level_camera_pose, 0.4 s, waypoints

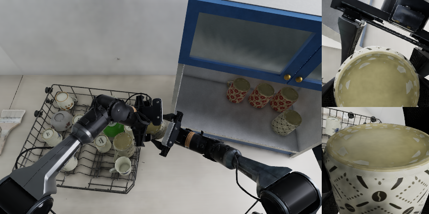R 8 675 324, -82 31 47, 38 -31 87, 81. L -5 634 313, 47 86 22, 4 22 -97, 80. Camera 871, 4 85 52, 100 -4 0
R502669331418531547538469587081 L499659328547586522504522403080

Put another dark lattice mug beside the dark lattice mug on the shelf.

R502668331416527546538468587064 L498657328547586521504522403100
